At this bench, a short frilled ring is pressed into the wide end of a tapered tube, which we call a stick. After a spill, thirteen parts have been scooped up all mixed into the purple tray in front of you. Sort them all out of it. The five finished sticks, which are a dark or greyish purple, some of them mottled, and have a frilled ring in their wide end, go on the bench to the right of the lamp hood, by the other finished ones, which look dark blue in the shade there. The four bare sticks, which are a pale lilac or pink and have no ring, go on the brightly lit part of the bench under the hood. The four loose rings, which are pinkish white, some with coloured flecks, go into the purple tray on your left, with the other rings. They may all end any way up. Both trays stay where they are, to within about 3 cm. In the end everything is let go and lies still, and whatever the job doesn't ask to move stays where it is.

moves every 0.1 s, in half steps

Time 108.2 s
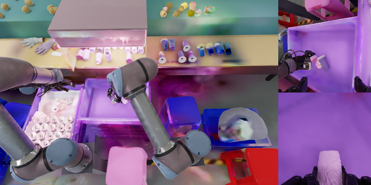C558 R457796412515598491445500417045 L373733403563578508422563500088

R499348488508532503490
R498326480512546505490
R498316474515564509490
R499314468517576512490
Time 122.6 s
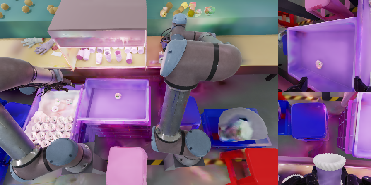C558 R553706449502600501400502496047 L373733403562578508422563500088

R540538654
R532560628 L516504500496496504500
R526576603 L532508499493492507500
R518584568 L571516495486480519500
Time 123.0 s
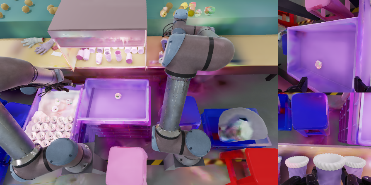C558 R557711465500600501400500497047 L374734403561578508421562498088

R512588541 L601520493481472528500
R508578523 L637532497478460538500
R505568513 L661542499476452546500
R503548506 L676556509477444548500
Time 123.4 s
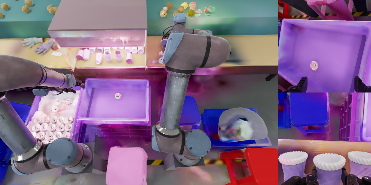C558 R557719469500600501400500497047 L387737402551586508416551484088

R504534500 L683566517479440550500
R502522498498500500524 L682580529483438551500
R502514498498500500524 L679590539485438549500
R502496498498500500524 L672604548490440547500
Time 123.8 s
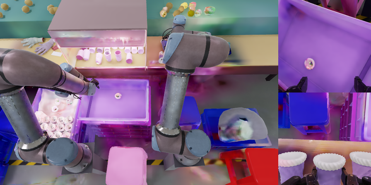C558 R557723469500600500400500497049 L411747405526596509415528456088

R502480498498500500524 L667610558492442545500
R500448496500500500519 L662618568496444544500
R500418496 L658624575500446542500
R490390479 L646622574502450540500
